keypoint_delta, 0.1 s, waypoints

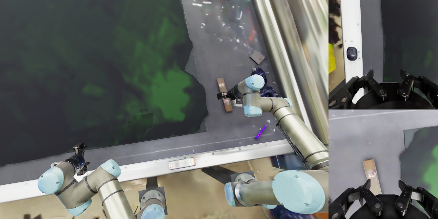R 485 964 281, -3 100 2, -100 -3 1, 88. L -347 893 -70, -3 97 22, -14 -23 96, 87. Camera 1057, 8 98 20, 100 -8 0

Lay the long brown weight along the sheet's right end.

R539502546503498520508504471 L500500500498498505501501497
